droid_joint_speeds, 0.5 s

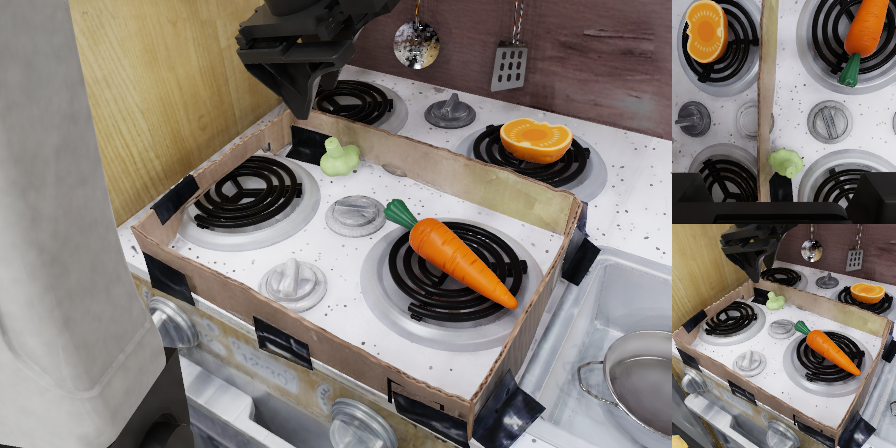R joints 23 104 81 -62 18 114, 352 131 86, 21 -25 -94, -98 1 -22, 39. Camera -20 -160 340, 61 45 -65, 55 -83 -7

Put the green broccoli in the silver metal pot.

[-0.02, 0.04, -0.16, 0.19, 0.00, -0.02, 0.47]
